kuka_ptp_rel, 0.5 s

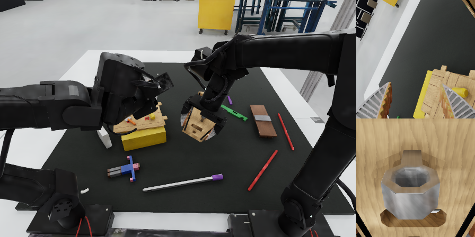R joints 40 93 75 -65 -20 63, 210 -43 166, -11 35 -93, -41 -87 -28, 78. L joints -62 52 40 -12 -45 39, 245 89 283, 92 -24 -30, -38 -47 -80, 36. Camera -208 -4 563, 76 3 -65, 4 -100 0

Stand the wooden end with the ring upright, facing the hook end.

R: PTP_REL {A1 2.30, A2 0.83, A3 5.05, A4 0.29, A5 -2.20, A6 0.94}
R: GRIP(37.3)
L: PTP_REL {A1 -8.85, A2 -4.33, A3 -6.25, A4 3.12, A5 -4.70, A6 15.20}
L: GRIP(35.7)
